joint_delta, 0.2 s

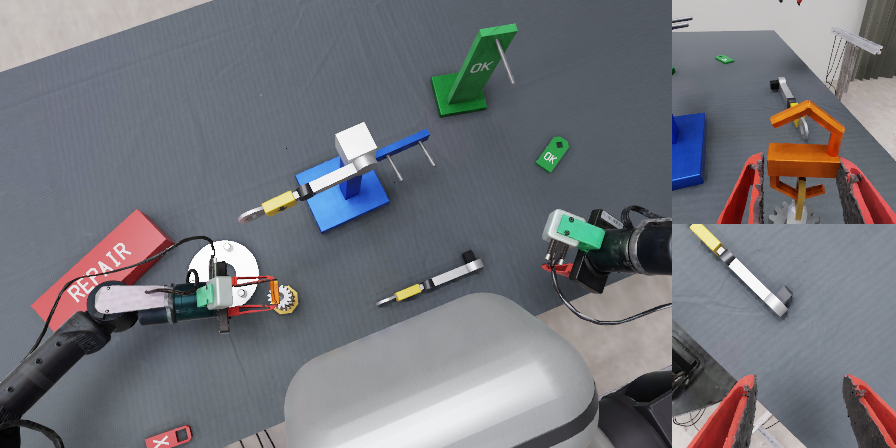R joints 34 75 -13 -16 -65 22, 183 -318 204, 28 26 -93, 69 -73 0, 41. L joints -10 127 -72 116 -46 -77, 301 108 155, -28 -94 -19, -96 29 1, 36. Camera 204 34 919, 21 -9 -97, -39 -92 0

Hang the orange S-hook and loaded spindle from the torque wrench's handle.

R500500500500500500501 L486491516498503487464
